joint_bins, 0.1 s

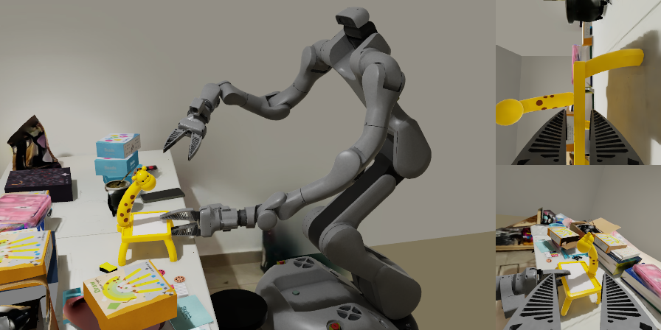R joints -39 -35 -7 -115 10 -36 48, 626 -73 272, 58 70 -41, 81 -54 23, 82. L joints 34 15 48 -58 54 20 31, 714 80 83, 98 -18 -1, -1 0 -100, 42. Base. Camera 1020 1693 881, -33 -88 -34, -94 35 0

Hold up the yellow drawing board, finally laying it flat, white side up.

128 128 128 128 128 128 128 174 127 127 128 131 128 127 131 0 128 128 128
